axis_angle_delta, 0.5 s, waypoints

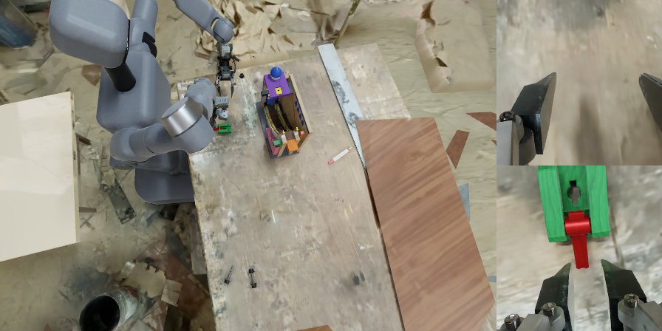R 251 -5 55, -1 0 -100, 0 -100 0, 22. L 320 160 64, -6 -69 -72, -99 -4 12, 57. Camera 379 -507 1088, 3 26 -96, 100 -8 1

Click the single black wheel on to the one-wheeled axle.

right position: 0.2 0.2 0.8; rotation: 0.64 -0.71 0.29 0.5; gripper: 2.2
left position: 6.2 8.5 0.7; rotation: 1.00 0.03 -0.01 34.6; gripper: 5.6
